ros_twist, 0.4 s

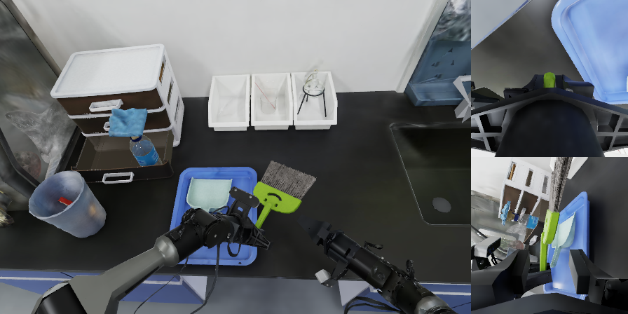R 274 -103 182, 66 72 -22, 13 -39 -91, 44. L 271 24 137, 32 -43 -85, 53 82 -22, 14. Camera -8 -4 852, 58 11 -81, 7 -99 -9

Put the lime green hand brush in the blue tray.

right_twist: {linear: {x: 0.032, y: -0.048, z: 0.041}, angular: {x: 0.03, y: -0.15, z: -0.20}}
right_gripper: {position: 0.044}
left_twist: {linear: {x: 0.003, y: 0.114, z: -0.013}, angular: {x: 0.20, y: -0.12, z: -0.40}}
left_gripper: {position: 0.000}
